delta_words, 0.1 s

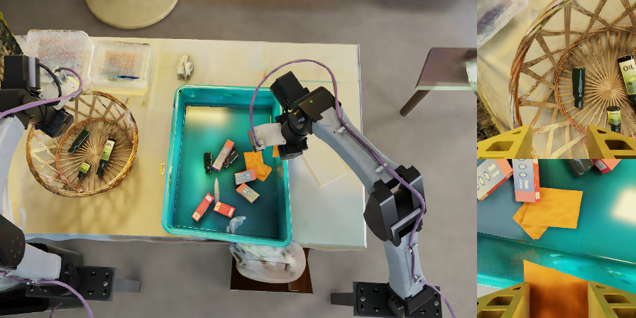R 103 1013 356, -25 97 -3, -25 -3 97, 35. L -429 935 402, -5 95 32, 80 23 -55, 35. Camera 1116, 0 95 30, 100 0 0

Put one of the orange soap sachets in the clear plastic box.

R right 52 up 13 near 13 tipnear 1 ccw 10 tipright 2 close 3 L right 0 close 1
